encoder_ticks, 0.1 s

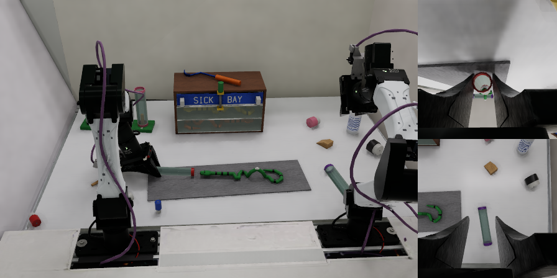R joints -9 45 56 -47 -8 -5, 241 -322 239, 81 1 -59, 1 -100 -1, 39. L joints 2 103 57 -46 20 -83, 281 225 17, -4 -34 -94, 100 -9 -1, 25. Camera -765 120 822, 83 -5 -55, -5 -100 0
1945,2561,2690,1514,1958,1992,39,2067,3217,2695,1521,2273,1108,25

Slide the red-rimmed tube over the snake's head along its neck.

1945,2561,2690,1514,1958,1992,40,2058,3214,2691,1527,2274,1098,0
